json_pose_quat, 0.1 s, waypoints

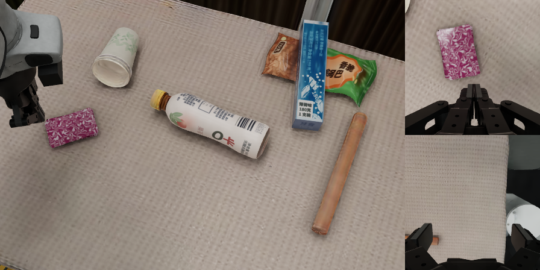R 325 -245 290, -2 -1 -100, -100 -2 2, 85. L 397 401 111, 2 0 -100, -84 -54 -2, 2. Camera 151 7 751, 43 18 -88, 40 -92 0
{"right": {"position": [0.325, -0.245, 0.290], "rotation": [0.009, 0.714, -0.700, -0.002], "gripper": 0.085}, "left": {"position": [0.397, 0.401, 0.111], "rotation": [0.005, -0.879, 0.477, -0.008], "gripper": 0.002}}

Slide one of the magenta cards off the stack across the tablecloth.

{"left": {"position": [0.409, 0.417, 0.068], "rotation": [0.001, -0.914, 0.406, 0.000], "gripper": 0.000}}
